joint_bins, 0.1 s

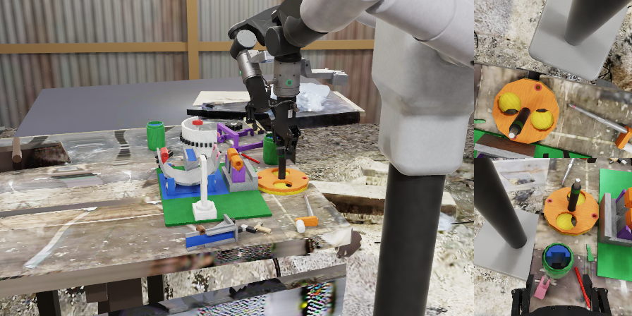R joints 110 74 -132 -94 46 -15 72, 320 -236 99, -20 65 -73, 96 29 0, 64. L joints -115 22 118 -111 -24 11 -63, 309 12 110, -1 -6 -100, -40 91 -5, 19. Camera 489 1137 531, -6 -93 -36, -100 6 0

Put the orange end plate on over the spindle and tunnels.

128 128 128 128 128 127 128 233 130 123 130 129 137 118 129 64
